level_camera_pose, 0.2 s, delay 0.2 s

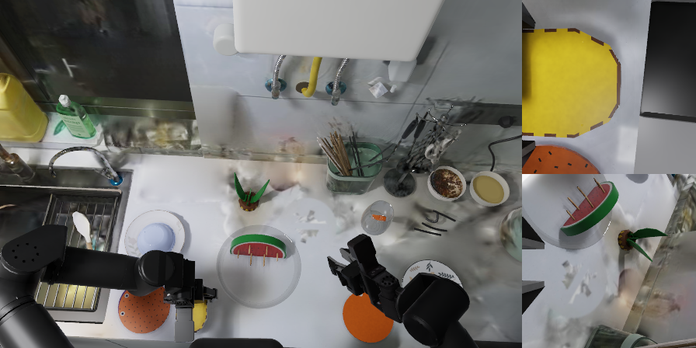R 219 1074 307, -38 71 60, 84 0 54, 32. L -162 1230 235, -1 100 0, -100 -1 -5, 99. Camera 1252, 2 89 45, 100 -2 0
R555768327462571560584500554032 L460808309499600500400499495099

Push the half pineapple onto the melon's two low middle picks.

L460808309500600500400500494040
